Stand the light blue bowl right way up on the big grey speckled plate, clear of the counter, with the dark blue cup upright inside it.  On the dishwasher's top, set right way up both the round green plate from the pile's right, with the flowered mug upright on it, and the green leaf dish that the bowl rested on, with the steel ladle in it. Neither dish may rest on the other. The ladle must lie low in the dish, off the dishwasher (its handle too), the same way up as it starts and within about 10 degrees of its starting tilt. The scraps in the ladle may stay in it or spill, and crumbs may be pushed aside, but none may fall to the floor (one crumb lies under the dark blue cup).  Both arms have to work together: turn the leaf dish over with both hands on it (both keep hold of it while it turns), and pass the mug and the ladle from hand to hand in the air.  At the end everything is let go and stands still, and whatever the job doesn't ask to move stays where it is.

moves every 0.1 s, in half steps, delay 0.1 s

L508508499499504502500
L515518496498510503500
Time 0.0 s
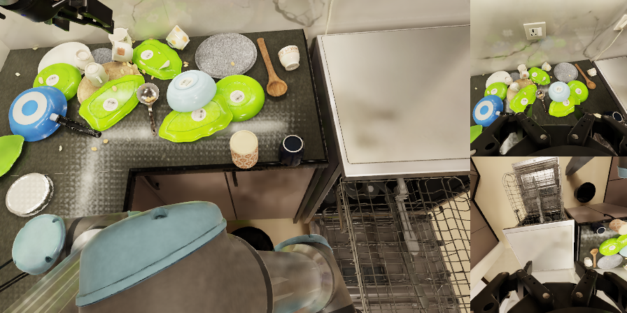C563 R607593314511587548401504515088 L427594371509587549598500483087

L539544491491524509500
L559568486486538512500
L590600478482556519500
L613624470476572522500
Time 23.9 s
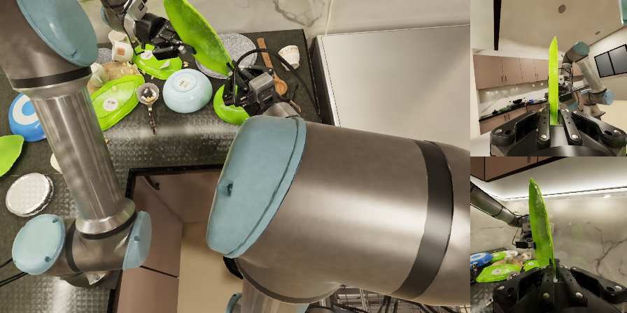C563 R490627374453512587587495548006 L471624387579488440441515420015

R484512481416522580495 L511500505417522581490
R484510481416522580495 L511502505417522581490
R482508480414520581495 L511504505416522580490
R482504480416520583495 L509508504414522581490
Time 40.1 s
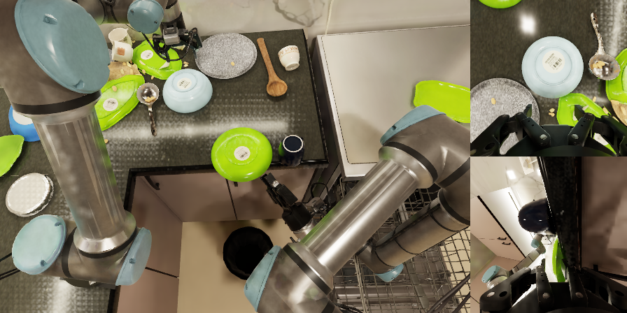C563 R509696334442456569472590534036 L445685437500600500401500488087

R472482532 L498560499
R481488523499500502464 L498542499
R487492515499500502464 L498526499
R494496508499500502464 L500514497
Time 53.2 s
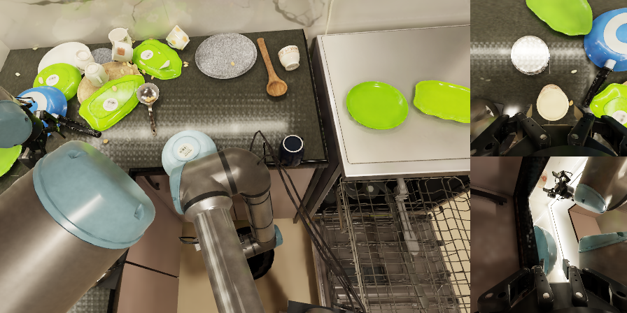C563 R463698328470441575521419445041 L369672343501600500498500600087

R471474526500510500500 L501566498
R473468535500508500500 L501574498
R475464539 L503576500
R480466538 L503564500
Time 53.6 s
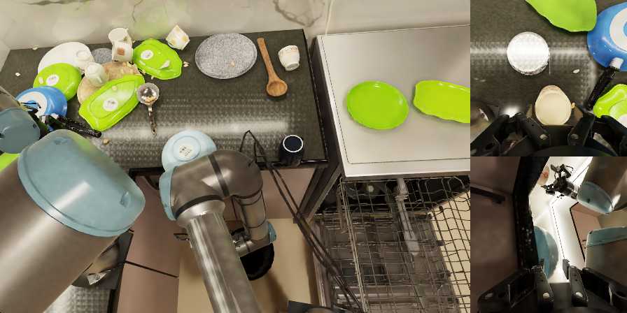C563 R461696330473442577519419445041 L369678343501600500498500600087

R484468536 L503552500
R489476526502500501460 L503536500
R493484517502500501460 L502522501
R496488509502500501460 L502512501500500500460
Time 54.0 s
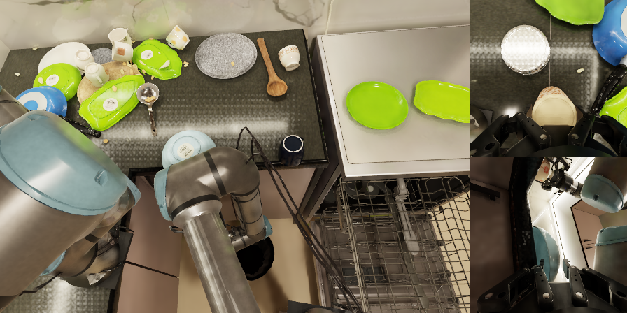C563 R459693334474442577519418445041 L369684343501600500498500600087

R498492506 L500504500500500500460
R498494503502500501473 L500502500500500500460
R499496502500500500478
R499496502500500500478 L501500498500500500460
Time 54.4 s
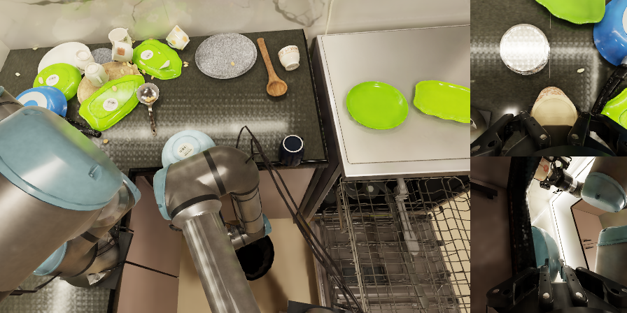C563 R458692335474442577519419445022 L369686343501600500498500600079

R499498502500500500478 L501500498500500500460
L501500498500500500460
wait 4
R501488498 L500488500
R501476498 L500474500
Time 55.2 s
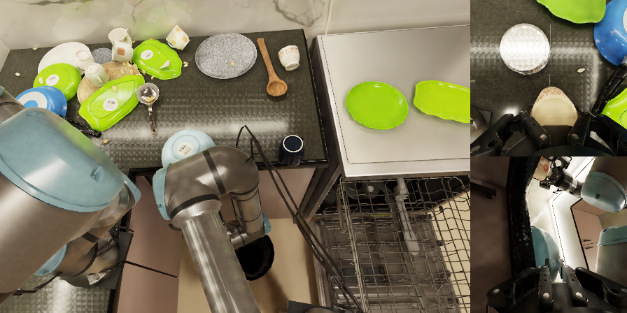C563 R458691335474442577519419445022 L369686343501600500498500600079

R501446498 L500436503500500497490
R500420500 L499402504499500494490
R500388500 L510384507500502466490
R500366500501500498481 L519374508500502438490
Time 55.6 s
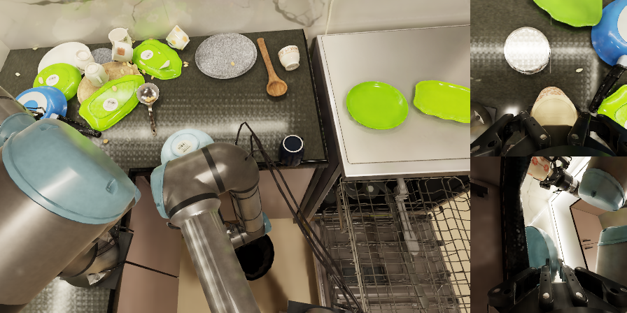C563 R458688335474442577519419445019 L369682343501600499498501600079

R502350511501504488483 L535376513497506412490
R504342522502508477486 L545378520497512394490
R507366549502518450488 L560382526488524390490
R509392573502528425491 L568382532479536392490
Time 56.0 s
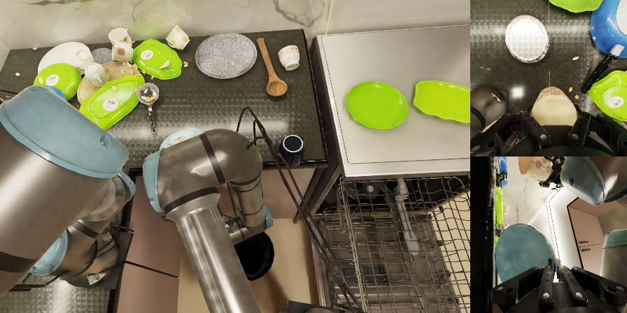C563 R458669337472443577515418445009 L373666344533594497502503600079

R512424593503532406493 L574388534468554401490
R515448607503534394493 L578394536462566409490
R517468613501532385493 L578402539455578419490
R521482618499528381493 L577410540452586426490
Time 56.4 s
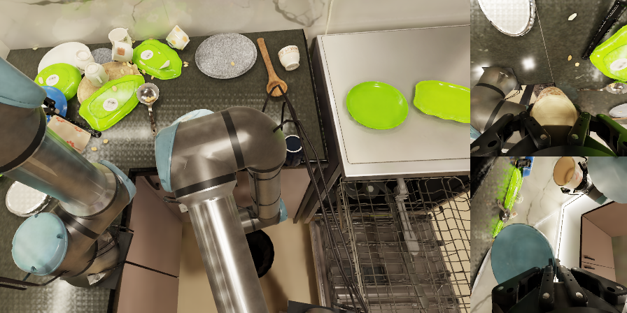C563 R459659347464454581479420444008 L382652348567571477524509597079

R522494620496524379493 L573410545448588428490
R526502622494518378493 L573410550446586427490
R527512623493512377493 L570402553444574420490
R529520624490506377493 L568396556439560414490
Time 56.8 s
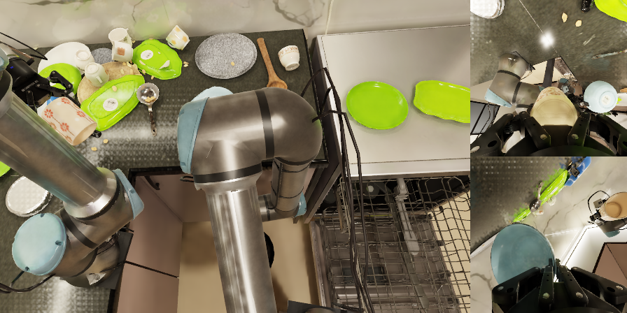C563 R461657362455476586437441450008 L391641352569541441559514579079

R530526623488498376493 L561390559436536407490
R533532622487494377493 L553386560433514405490
R534536621484488378493 L541396556437492413490
R534538621483482380493 L530406554440478422490
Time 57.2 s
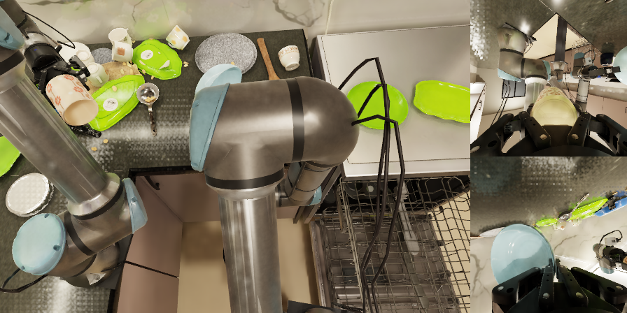C563 R464660375452501587416473454008 L398630358564503423577508564079

R536538622483476380493 L520428544452476441490
R537538620480470380493 L514446535463476456490
R539536621479464382493 L507466525475484473490
R540534622478460383493 L504482515484490484490
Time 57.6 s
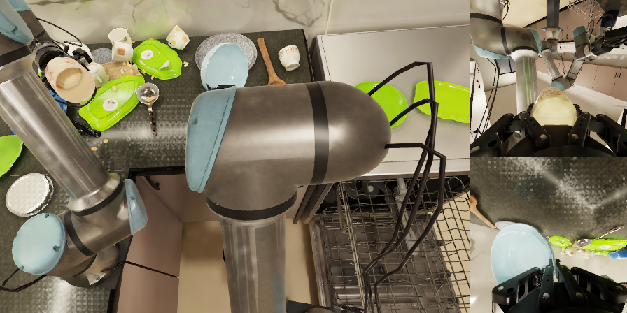C563 R469666392455536582417518447008 L402619364565464433572500569079

R539532624477454388493 L501492508491494491490
R539528624476448389493 L501496506495498497490
R539526627473440394493
R541524628470436397493
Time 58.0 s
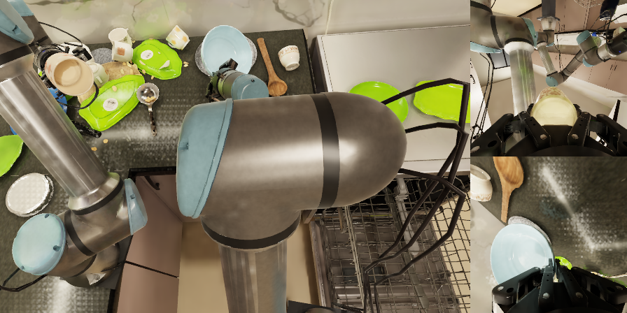C563 R474671408465563570444546431008 L402617365565458437570500572079

R541524625468428403493
R543530622465424408493
R539528610464426420493
R536526597465430428493
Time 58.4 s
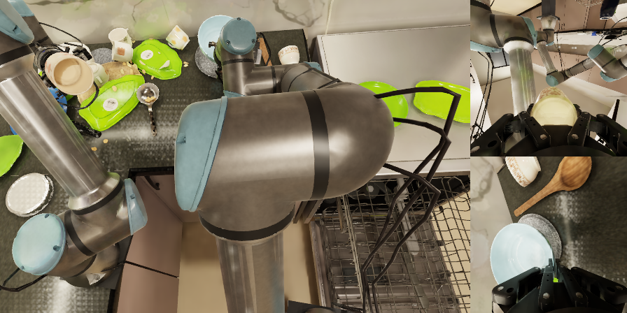C563 R478673421477581555481551416008 L402617365565457437570500572079

R530520575472444446493
R521516557478456459493
R513510537486472475493
R508506523491482486493
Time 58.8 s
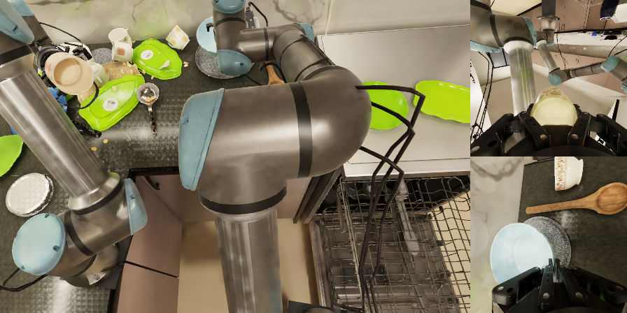C563 R482676433490592537520539410008 L402617365565457437570500572079

R503504512496490492493
R503504507498496496493
R500502503
R500502503
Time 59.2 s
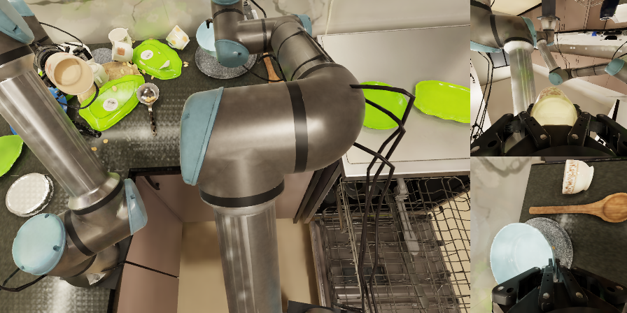C563 R483677435492594534527535410008 L402617365565457437570500572079

hold
hold
hold
hold
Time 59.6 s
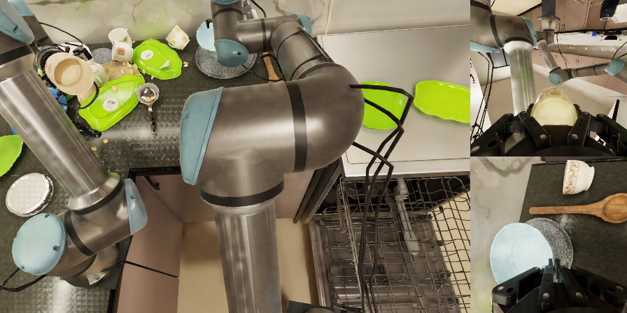C563 R483677435492594534527535410008 L402617365565457437570500572079

hold
R496512499
R494522498
R487546498497502500493
R482566494
R484566496
R488558496
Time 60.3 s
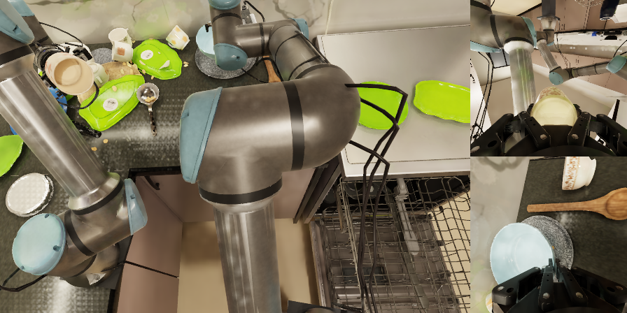C563 R482680435492594534527534410008 L402617365565457437570500572079

R492542497497500500528
R497526498498500499528
R498516499500500500528
R498508499500500500528
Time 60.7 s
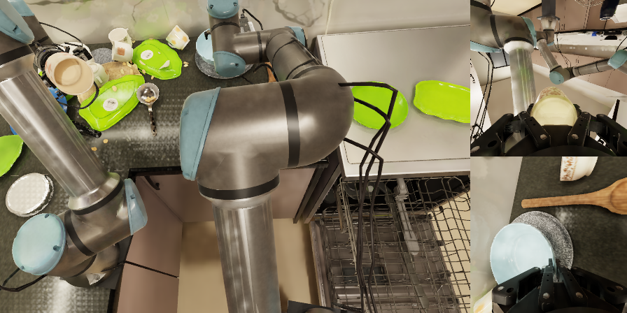C563 R480687435492594533526533409013 L402617365565457437570500572079

R498504499500500500517
R500504497
hold
hold
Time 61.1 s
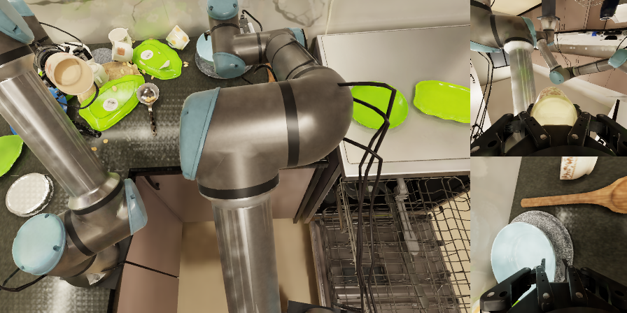C563 R480688435493594533526534410036 L402617365565457437570500572079

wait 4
R501486498
R502476494
R505452486
R505428479
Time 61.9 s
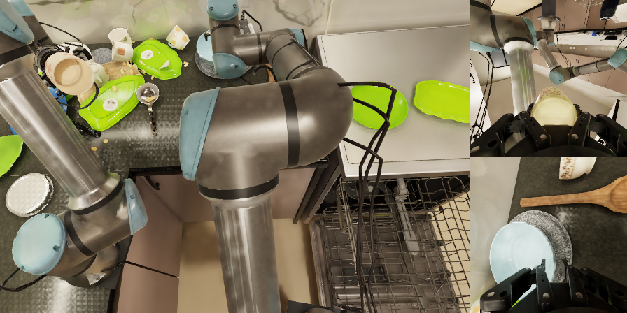C563 R480687434493594532526533409036 L402617365565457437570500572079

R506392475
R507364473
R510346441505490511500 L510504503
R515336410510480520500 L522506504500498500490
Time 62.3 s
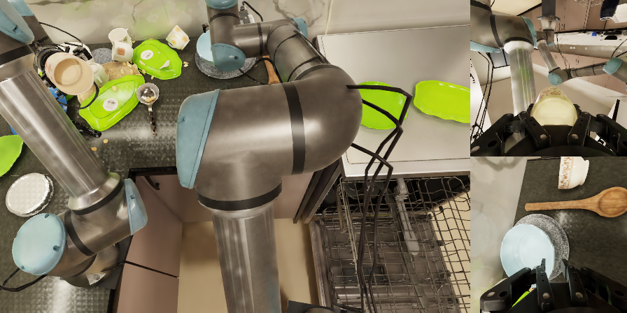C563 R481677431492594533526533409036 L402617365565457437570500572079

R517340374519472528500 L556514511498498499490
R521348348524464535500 L586524517498496496490
R521352333532462538500 L629534526
R522358321536460538500 L663542531498500496490
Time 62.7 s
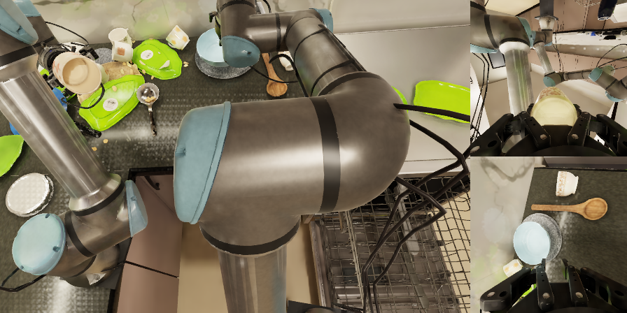C563 R483658418479591537531542415036 L407618366565457438569500572079

R521360316545460537500 L688548534498500496490
R521362313548462537500 L704552535497498498490
R521362313554464534500 L712554537496494499490
R521364313557468534500 L716556535494490501490
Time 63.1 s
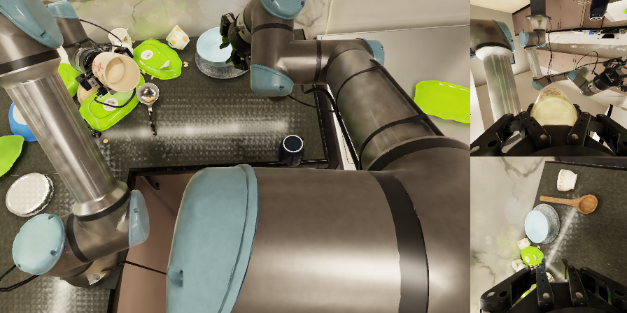C563 R486641397459579546536560429036 L428623370565455438569500573079

R521364313561470532500 L719552524498492503490
R520366315565474529500 L720546513499496504490
R504388343560478526500 L703534498502502504490
R491410373558482522500 L685526485505506503490
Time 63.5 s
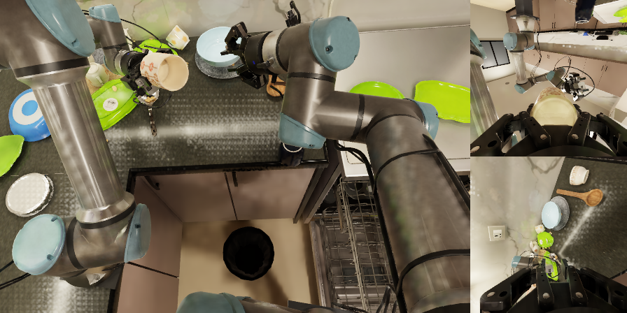C563 R488627378444562555535577447036 L451628374567455441567501575079

R479444423541488515500 L646516482505508503490
R471474465527492510500 L612512482504508501490
R476488485515496506500 L572508485504506501490
R482496497508498503500 L543506492
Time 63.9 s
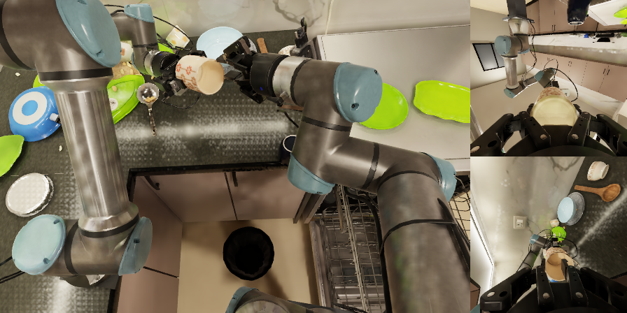C563 R487617364436544563530590468036 L473631372566457438569500573079

R490500500 L523504495
R494500501 L511502498
L506502499
L504502501
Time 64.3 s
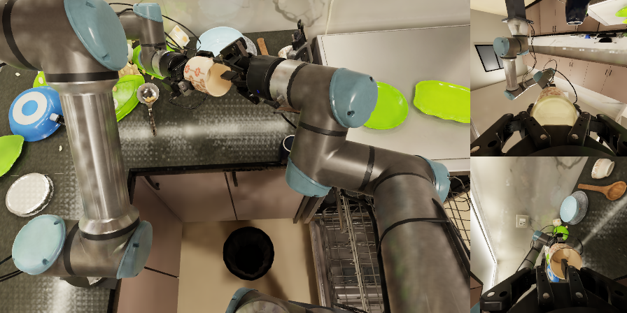C563 R485616364435542563530591471036 L477632371565457437569500572079

hold
hold
hold
hold
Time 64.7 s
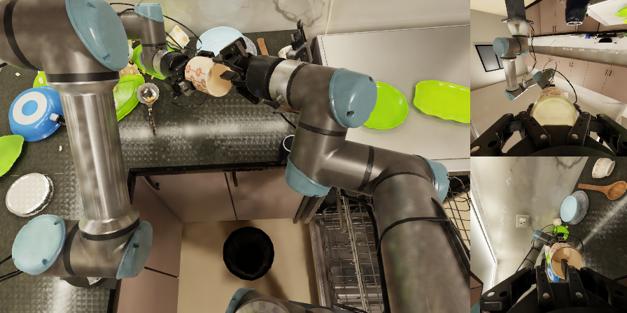C563 R485616364435542563530591471036 L477632371565457437570500572079

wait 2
R489500505500502500500
R479502509498504499500
R468510521
R459516532
R459518537
R462520536
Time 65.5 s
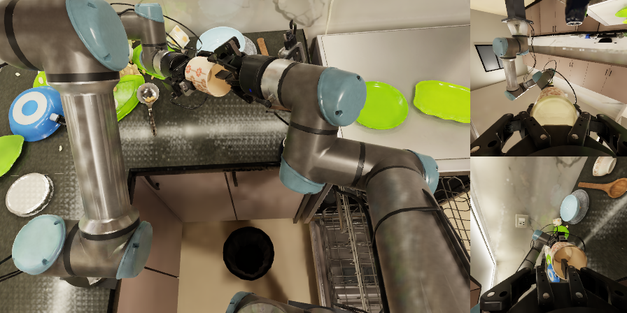C563 R482618366436542564530591470036 L477632371565457437570500572079

R472516529501502498465
R482510519501502498465
R489506512500502500465
R495502506
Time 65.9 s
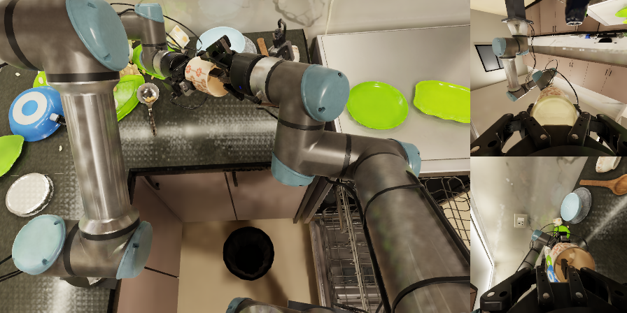C563 R478620369436542564530591470029 L477632371565457437570500572079

R498500503500500500478
R499498502500500500493
R499498502500500500493
R500498500500500500493
hold
L500500500500500500514
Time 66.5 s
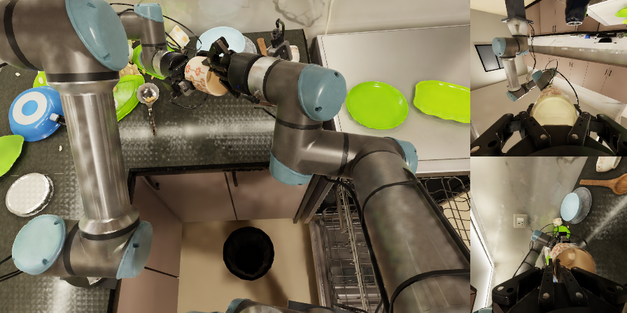C563 R477620370436543564530590469008 L477632371565457437569500572079

L500500500500500500508
L500500500500500500508
L501500498500500500508
R509494491 L501500498500500500508
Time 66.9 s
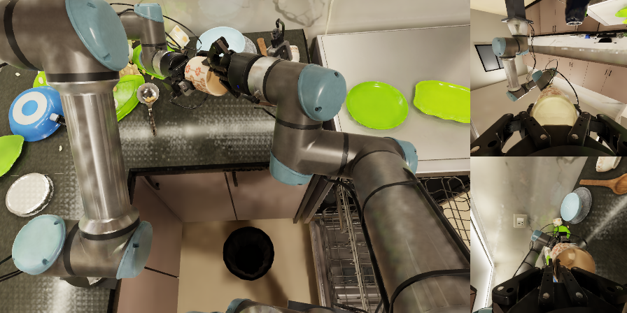C563 R477620370436543564530590469008 L477632371565457437569500572084

R517488483
R541472460
R562460438
R594458427497504498493
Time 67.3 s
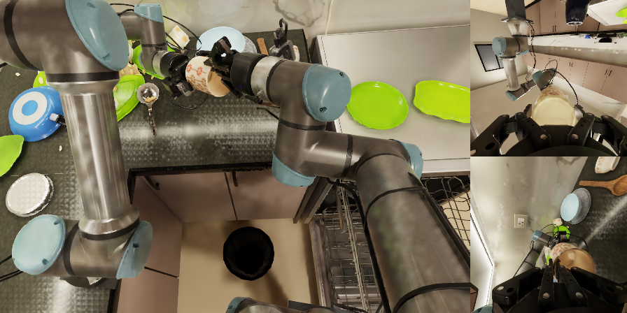C563 R479618368436543564529590469007 L477632371565457437569500572087

R620458421492508497493
R647496460476520493493 L493506507499500502500
R665530500464530489493 L485512511499500504500
R678564537452538485493 L464532519494496525500
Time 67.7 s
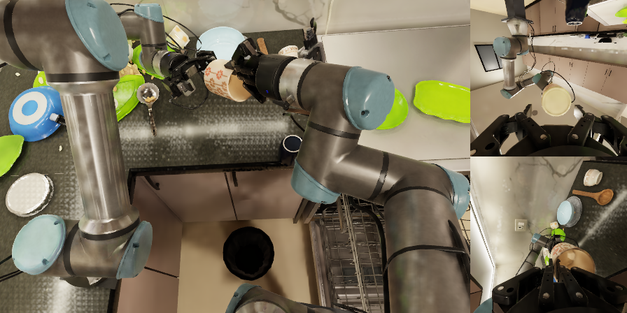C563 R491614361438545565530589467007 L477632371565457437569500572087

R689584559444542482493 L446550528489492546500
R693596570440544481493 L426572531482486573500
R697604575435542481493 L409588533477480597500
R699606576435542481493 L402596533472474611500
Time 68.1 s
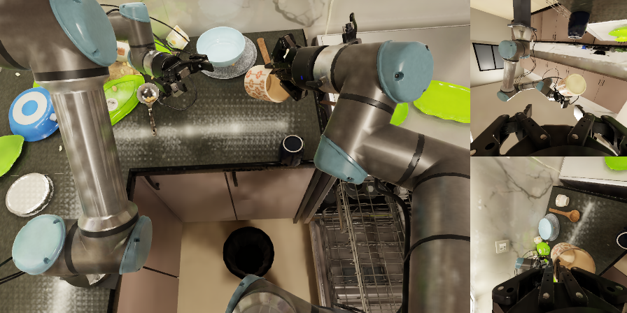C563 R515623367454564562528577442007 L472637374573467440567514573087

R699608576435540481493 L398600533471468619500
R700608575436538479493 L399598528472460625488
R700608575436538479493 L399598524474456629488
R701608573436536479493 L400596519478446634479
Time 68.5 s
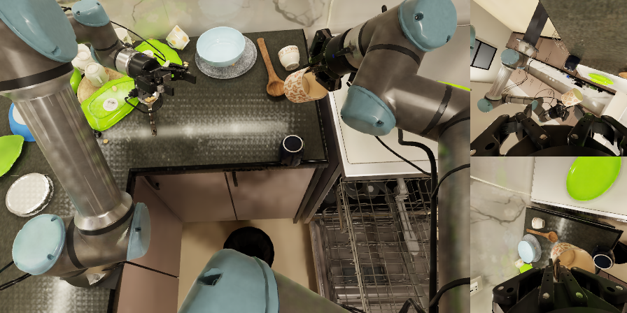C563 R535634375467580551522558422007 L462647376585494448549543575087

R701608570438536477493 L398594518482438642479
R701610570440534477493 L396594519484426646478
R699612569443534476493 L392594521488412651483
R697616568446532479493 L388594523491396649479
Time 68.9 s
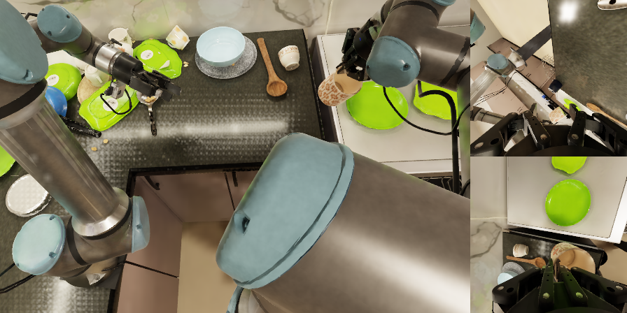C563 R562648385483594529512531406007 L452658377585536462507564576068

R693618567451532479493 L384594525496380650483
R676614560457530481493 L380596527501362643479
R658608554463526483493 L374596528507348638482
R623588541472520487493 L374592525515334627483
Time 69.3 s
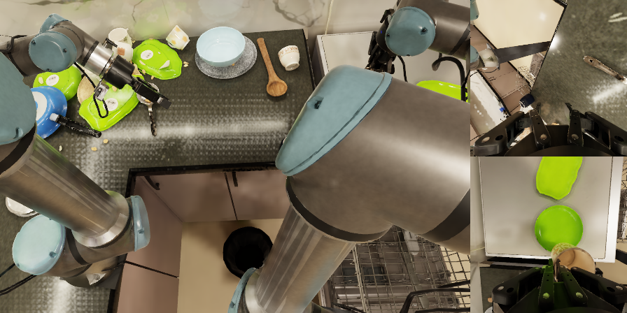C563 R585662394494599510501510401007 L442668378567572482456558569051

R594568530480516490493 L370588523523324615486
R560546519486510495493 L377574520532326599491
R537528510492506497493 L383562515537332586495
R521516505494504498493 L401546510538356567500
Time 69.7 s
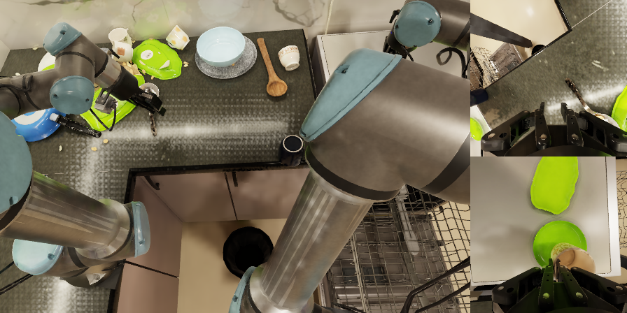C563 R597671398499600501494501400007 L432678380533594508412528539036

R512508501 L419530506537380551500
R506504499 L443516504530414534500
R503504500 L464506502522446518500
L480502500513472509500
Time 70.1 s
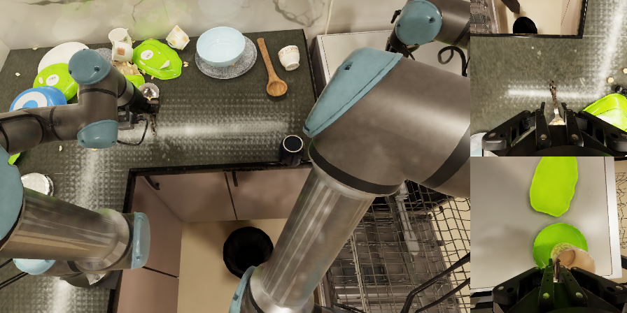C563 R599672398500600499493499400007 L422682381501595530400503493035

L490502500506486505500
L496502499503494502500
L498502499
L498502499
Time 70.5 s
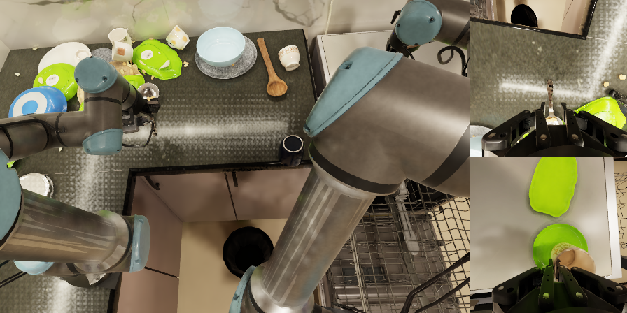C563 R599672398500600499492499400007 L420682381495594534401501484035

hold
hold
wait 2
R502508501503500500493 L502510501
R503518502 L500520503498502499500
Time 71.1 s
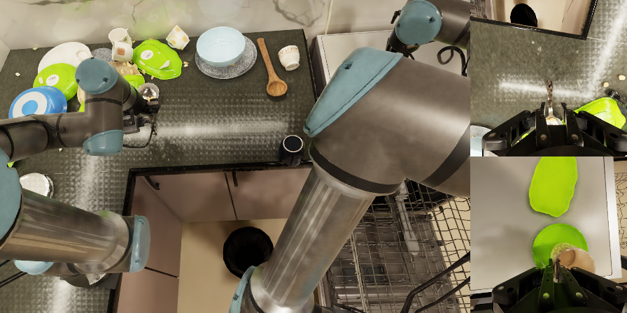C563 R599673398500600499492499400007 L420683381495594534401500484035

R508536506503500495493 L500544510
R511552508505500494493 L500564517
R510554507503500495493 L499570522
R509550504 L498572523
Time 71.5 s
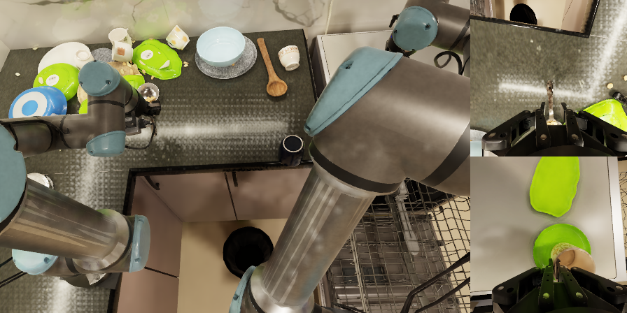C563 R600676399501600501493501400007 L420687382495594533401500485035

R505536503501500498528 L498560520
R503524500501500498528 L497550518
R503514500500500500528 L499534512500502500465
R501508498498500499528 L500520507500502500465
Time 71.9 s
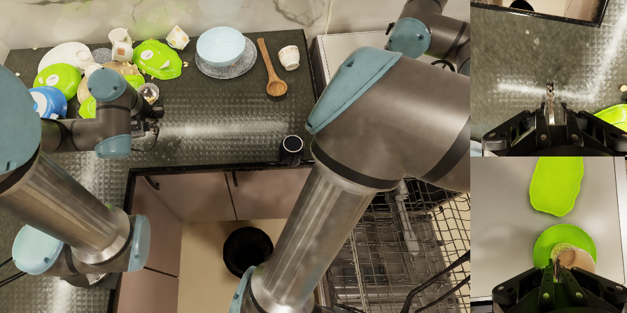C563 R600680400502600502493502400012 L420695384495594533401500485035

R501506498498500499518 L499510504500502500465
R501504498 L499504502
L499502502502500501475
L499500502502500501488
